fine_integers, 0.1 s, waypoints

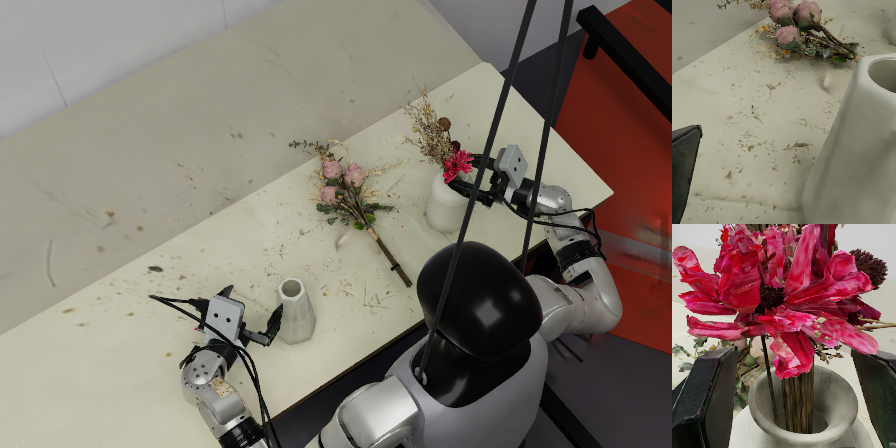R 299 -259 151, 86 50 -4, 51 -86 2, 47. L 295 148 135, 51 -83 -22, -84 -53 4, 82. Camera -256 376 1341, 42 -29 -86, -57 -82 0
29944,-25904,15133,-19692,-5585,-19010,4741,29514,14769,13545,18150,-9583,14228,8180

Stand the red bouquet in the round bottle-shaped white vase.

30540,-25581,15251,-19625,-5604,-19047,4714,29512,14767,13558,18146,-9585,14228,8180
